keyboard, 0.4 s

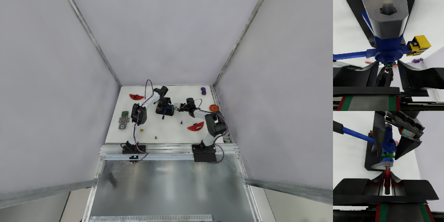R 75 871 530, -82 42 40, 16 -50 85, 18. L 10 870 545, 27 96 8, 18 -13 97, 56. Camera 970, -2 87 49, 100 2 0

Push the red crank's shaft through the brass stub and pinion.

R> x18 L> a4 r19 s2
